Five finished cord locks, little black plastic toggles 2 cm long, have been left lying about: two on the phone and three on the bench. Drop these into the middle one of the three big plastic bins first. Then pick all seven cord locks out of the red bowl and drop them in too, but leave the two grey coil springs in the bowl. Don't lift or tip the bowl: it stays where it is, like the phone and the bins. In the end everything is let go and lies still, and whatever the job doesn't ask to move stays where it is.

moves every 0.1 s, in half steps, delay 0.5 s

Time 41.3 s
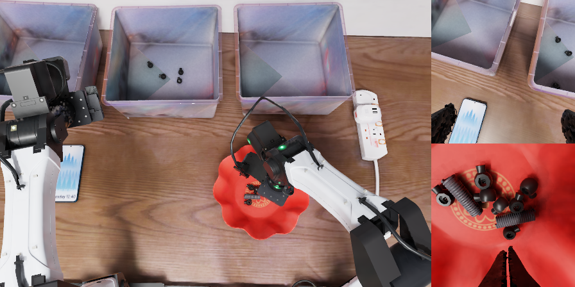C570 R537719299508600499551496586000 L423670335486578561598500522089

hold
hold
hold
R494500512512512503523
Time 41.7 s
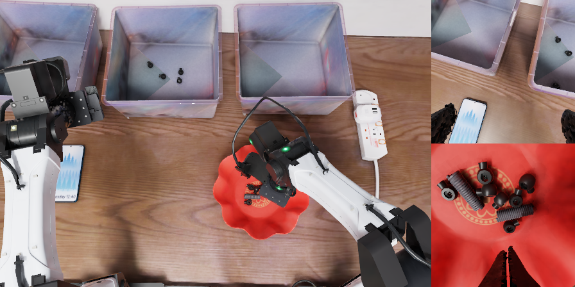C570 R538717298508600501551495586000 L423670335486578561598500522089

R485502521523524508523
R480502530530536513515
R477502529530540513500
R477504529529542516500
R476504528527544517500
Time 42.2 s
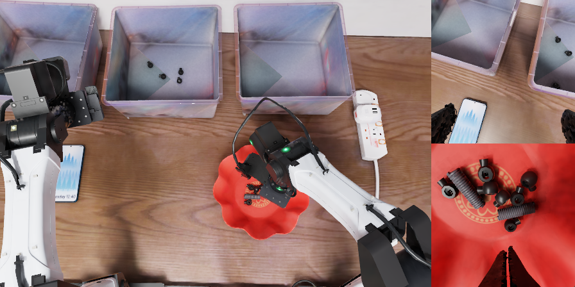C570 R538717298508600501551495586003 L423670335486578561598500522089

R479504528527546520500
R479502528527546523500
R480502527525544524500
R479502528525544524500
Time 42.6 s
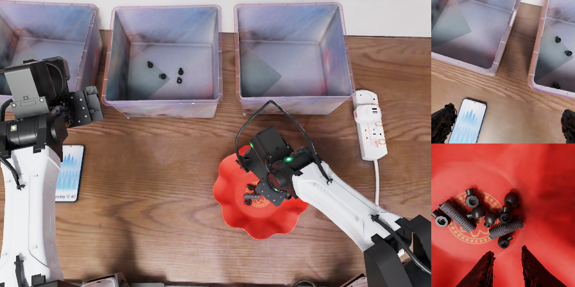C570 R535717302501599516564487576022 L423670335486578561598500522089

R486502518516532518500
R496502508507522510500
R499500506504512505500
R496496508504508502500
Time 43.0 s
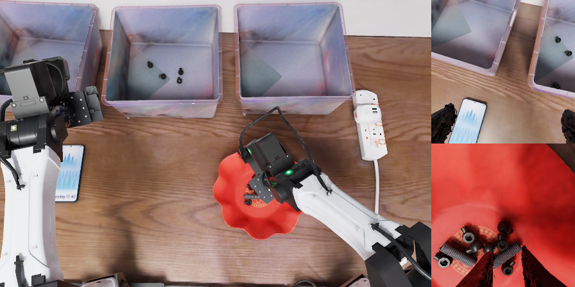C570 R531718308494595532579485559022 L423670335486578561598500522089

R498498507504504502500
R498496507
R499516506500502497500
R502538503495502496500
